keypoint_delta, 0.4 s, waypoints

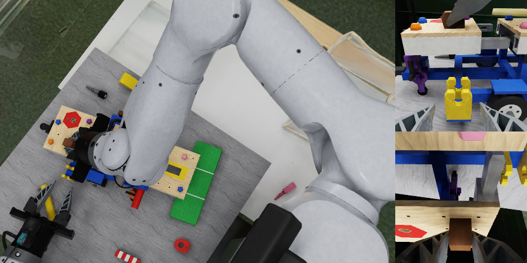R -272 984 207, -67 71 23, -34 -1 -94, 16. L -300 1050 119, 33 27 91, 94 0 -34, 38. Camera 1240, 0 97 23, 100 0 0

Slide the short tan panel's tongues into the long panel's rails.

R500500500495500485505500515 L507507520505498498496498501
